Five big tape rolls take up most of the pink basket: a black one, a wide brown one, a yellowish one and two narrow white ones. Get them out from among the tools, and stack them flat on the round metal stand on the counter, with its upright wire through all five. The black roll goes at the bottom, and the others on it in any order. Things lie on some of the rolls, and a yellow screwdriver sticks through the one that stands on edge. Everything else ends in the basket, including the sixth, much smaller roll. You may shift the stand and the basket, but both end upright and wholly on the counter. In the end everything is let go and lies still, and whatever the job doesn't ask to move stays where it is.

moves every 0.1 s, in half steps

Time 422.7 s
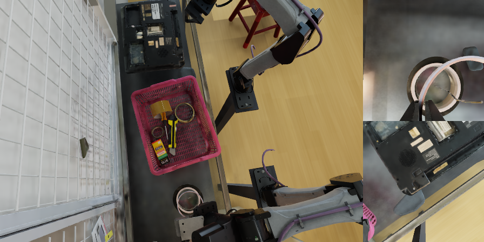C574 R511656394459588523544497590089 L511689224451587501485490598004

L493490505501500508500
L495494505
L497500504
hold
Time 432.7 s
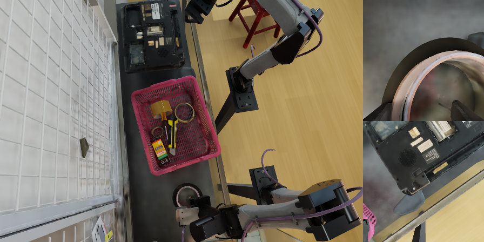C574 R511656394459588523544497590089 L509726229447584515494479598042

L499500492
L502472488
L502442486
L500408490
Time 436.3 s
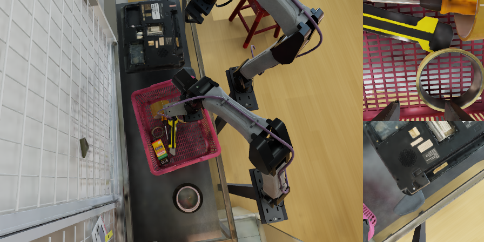C574 R511656394459588523544497590089 L508712315481598495478500598032

hold
hold
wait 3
L495520505504500501500
L492540511506500503500
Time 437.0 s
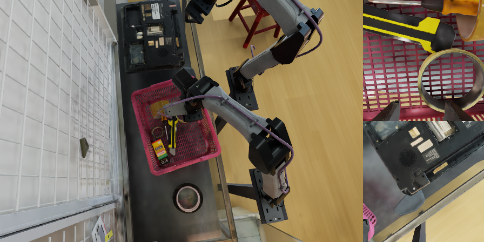C574 R511656394459588523544497590089 L508713315480598495478501598032

L495562507
L500576502
L500568500500500498500
L498550502
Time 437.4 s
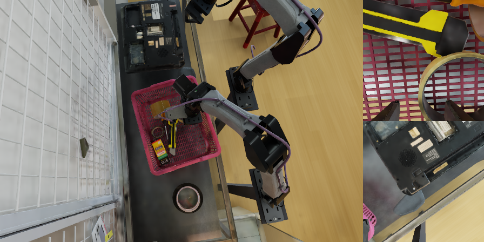C574 R511656394459588523544497590089 L508723314481598494478502598032

L497536506
L500532502
L500534500
L502538498
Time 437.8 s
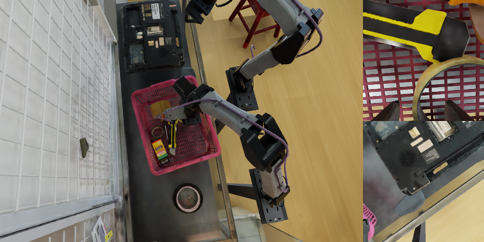C574 R511656394459588523544497590089 L508726315480598495478501598032

L505540497
L505538495500500498500
L505528497
L502518498
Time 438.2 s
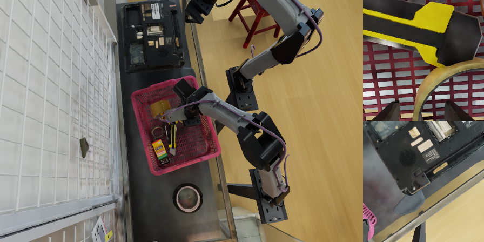C574 R511656394459588523544497590089 L508730315480598494478501598032

L503512496
L505512497
L505512495
L507512495
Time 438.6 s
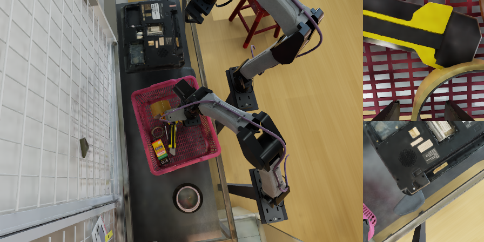C574 R511656394459588523544497590089 L508731315480598495478501598032

L505508497
L504504501
hold
hold
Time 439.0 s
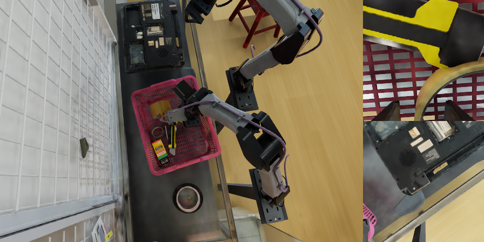C574 R511656394459588523544497590089 L508732314480598494478501598032

hold
hold
hold
L500500500500500498468
